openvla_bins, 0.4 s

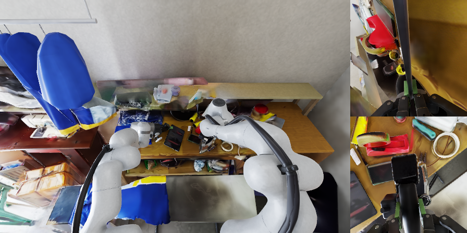R 243 117 1100, 3 56 83, 84 44 -33, 32. L -33 99 1337, 88 5 47, -42 54 73, 8. Camera 1087, -1 -70 -72

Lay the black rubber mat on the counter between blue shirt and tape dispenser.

128 128 128 128 128 128 0 128 128 128 128 128 128 1
